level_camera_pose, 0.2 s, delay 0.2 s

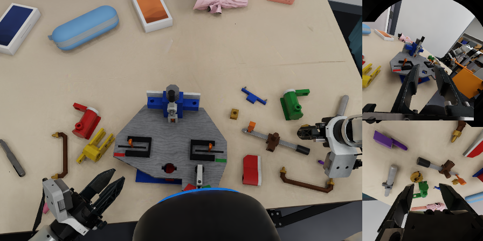R 300 626 295, -19 90 39, -98 -16 -10, 53. L -122 540 164, 65 -4 76, 66 -46 -59, 30. Camera 696, 0 89 46, 100 0 0
R575656324481590539402484490053 L469635291565496576566454441030

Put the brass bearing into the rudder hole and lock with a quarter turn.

R578658325484588544403494478054
